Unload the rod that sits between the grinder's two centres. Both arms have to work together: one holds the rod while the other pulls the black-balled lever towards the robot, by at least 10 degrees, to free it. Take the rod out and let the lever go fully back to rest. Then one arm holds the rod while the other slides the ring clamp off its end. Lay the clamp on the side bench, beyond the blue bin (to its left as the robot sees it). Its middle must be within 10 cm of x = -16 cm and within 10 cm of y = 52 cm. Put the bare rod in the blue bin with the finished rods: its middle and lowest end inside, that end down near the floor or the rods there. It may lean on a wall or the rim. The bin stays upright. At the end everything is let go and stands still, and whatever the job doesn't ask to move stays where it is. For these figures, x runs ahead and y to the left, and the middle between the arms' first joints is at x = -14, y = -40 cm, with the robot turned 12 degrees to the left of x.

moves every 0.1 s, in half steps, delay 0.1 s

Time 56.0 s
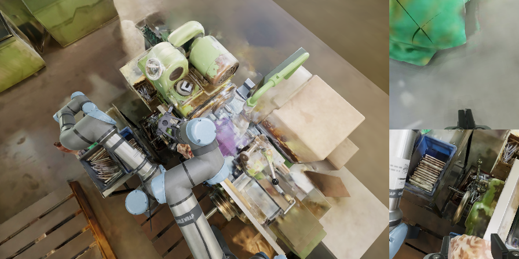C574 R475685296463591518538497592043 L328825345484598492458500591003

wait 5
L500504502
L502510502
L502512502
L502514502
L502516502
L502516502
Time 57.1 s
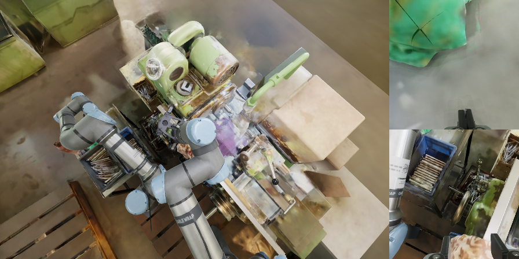C574 R475685296463591518538497592043 L327826345484598492458500591003

L502514500
L500514500
L502514500
L502512500
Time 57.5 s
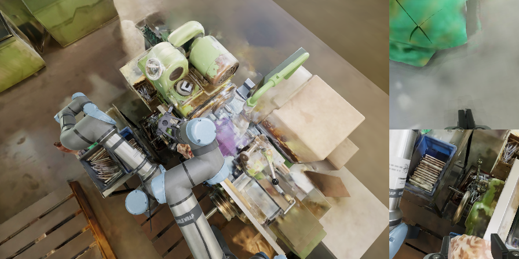C574 R475685296463591518538497592043 L327827345484598492458500591003

L502512500
L502512500
L502512500
L500512500
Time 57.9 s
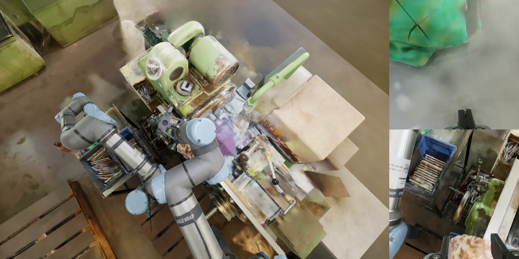C574 R475685296463591518538497592043 L327829345484598492458500591003

L500512500
L500510500
L500510500
L500510500
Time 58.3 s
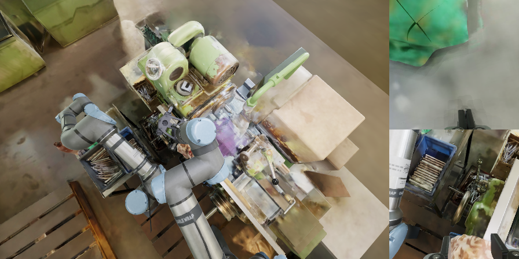C574 R475685296463591518538497592043 L327830345484598492458500591003

L500510500
L500510500
L500508500
L500506502
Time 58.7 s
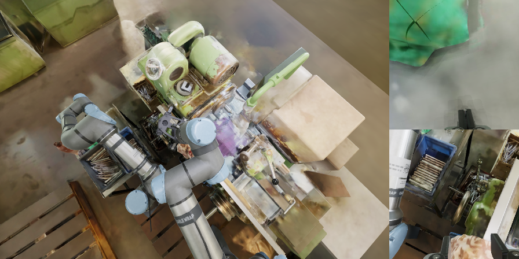C574 R475685296463591518538497592043 L327831345484598492458500591003

L500506502
L500504502
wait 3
L502502500500500498521
L502500500500500498521
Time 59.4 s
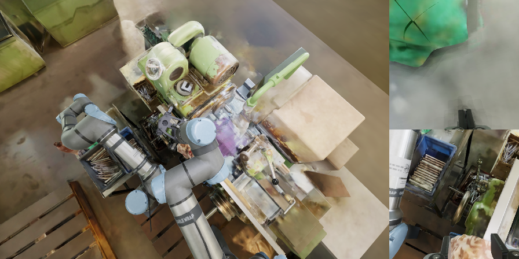C574 R475685296463591518538497592043 L327831345484598492458500591003

L502496500500500498521
L502492500500500500521
L500470500500500500511
L500450500
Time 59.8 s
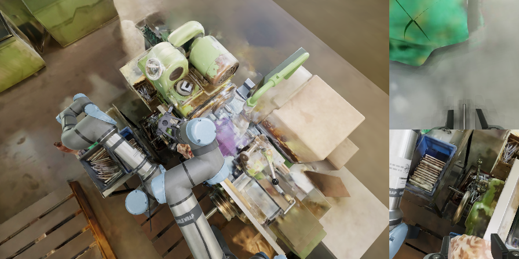C574 R475685296463591518538497592043 L327831345484598492458501591024

L498406500
L498372500
L498344500
L498326500
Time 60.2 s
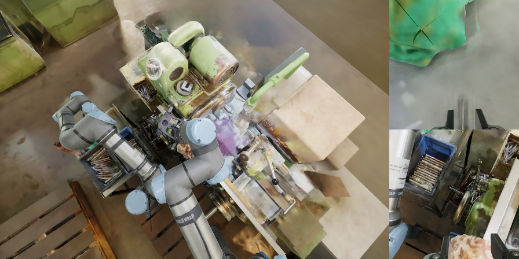C574 R475685296463591518538497592043 L327822345484598492458501591024

L500362500
L500402500
L498440500
L498468500
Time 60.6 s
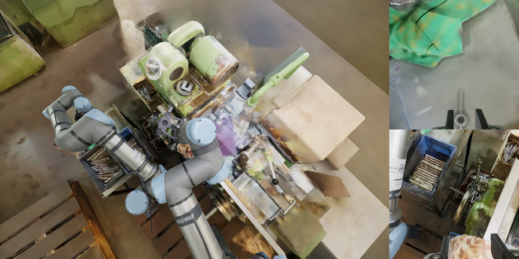C574 R475685296463591518538497592043 L327807345484598492458501591024

L498482500
L498488500
L498492500
L498494500
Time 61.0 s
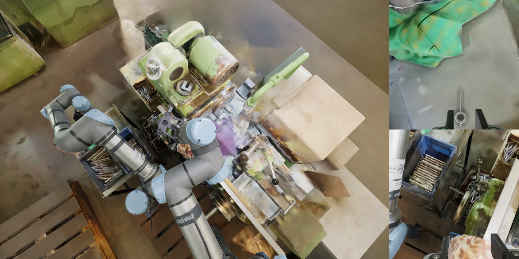C574 R475685296463591518538497592043 L327803345484598492458501591024

L498496500
hold
hold
hold
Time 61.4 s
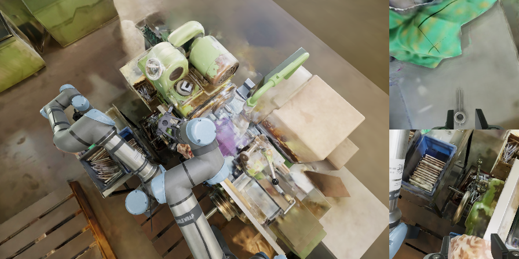C574 R475685296463591518538497592043 L327803345484598492458500591024

hold
hold
hold
hold
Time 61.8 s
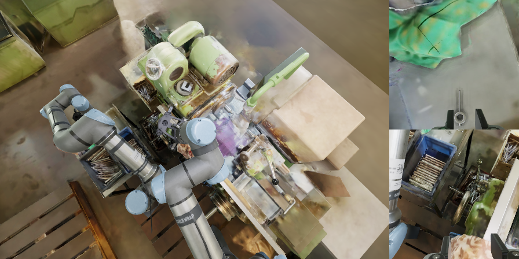C574 R475685296463591518538497592043 L327803345484598492458500591024

hold
hold
hold
hold
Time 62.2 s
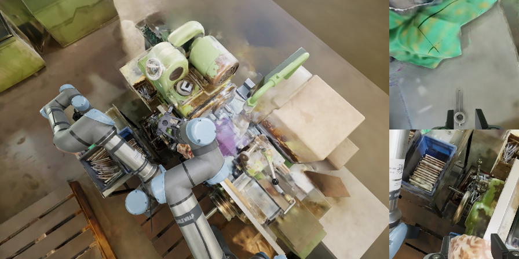C574 R475685296463591518538497592043 L327803345484598492458500591024

hold
hold
hold
hold
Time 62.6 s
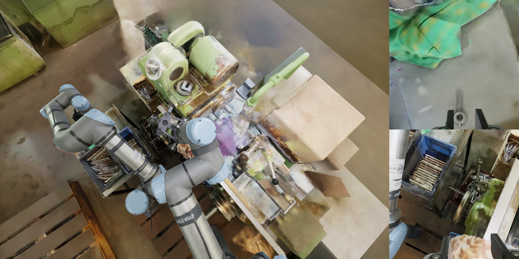C574 R475685296463591518538497592043 L327803345484598492458500591024

done
